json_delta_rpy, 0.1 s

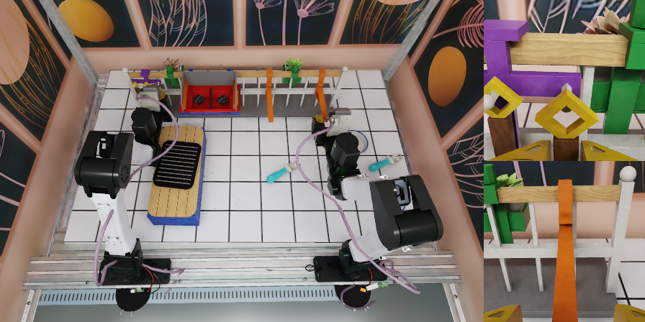R 410 -268 165, 99 -1 -10, -1 -100 0, 48. L 534 267 138, 100 -3 -4, -3 -100 3, 11. Camera -164 1 945, 48 0 -88, -1 -100 0

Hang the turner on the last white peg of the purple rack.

{"left": {"position": {"x": 1.7, "y": 0.1, "z": -0.1}, "grip": 0.00}}
